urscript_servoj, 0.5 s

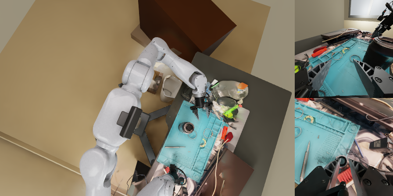R joints 10 -25 -41 -119 111 24 -33, 408 -190 64, 44 16 -88, 36 -93 1, 20. L joints 95 -33 -78 -98 -40 8 -38, 437 195 98, 56 -72 -41, -78 -62 1, 60. Camera 120 14 1039, -7 17 -98, 92 39 0
servoj([0.1817, -0.4365, -0.7116, -2.0732, 1.9410, 0.4139, -0.5695]) # right
rq_move(193) # right
servoj([1.6660, -0.5683, -1.3659, -1.7169, -0.6973, 0.1464, -0.6649]) # left
rq_move(69) # left

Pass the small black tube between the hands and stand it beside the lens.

servoj([0.1763, -0.4311, -0.7167, -2.0633, 1.9321, 0.4094, -0.5602]) # right
rq_move(192) # right
rq_move(70) # left
